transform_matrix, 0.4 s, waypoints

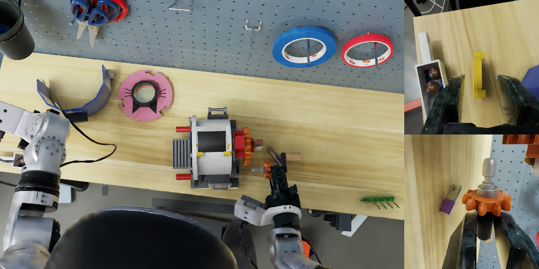R 222 -155 78, 89 15 -43, 42 8 90, 15. L 239 363 77, 12 62 -78, 98 -18 1, 32. Camera 105 -19 811, 23 3 -97, 14 -99 0
right matrix: -0.175 0.419 0.891 0.222 0.985 0.082 0.154 -0.155 -0.009 0.904 -0.427 0.078; gripper: 0.015
left matrix: 0.134 0.984 0.120 0.239 0.763 -0.180 0.620 0.363 0.632 0.008 -0.775 0.077; gripper: 0.032

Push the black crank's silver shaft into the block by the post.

right matrix: -0.177 0.400 0.899 0.218 0.984 0.071 0.162 -0.135 0.001 0.914 -0.407 0.083; gripper: 0.000
left matrix: 0.134 0.984 0.120 0.239 0.764 -0.180 0.620 0.363 0.632 0.009 -0.775 0.078
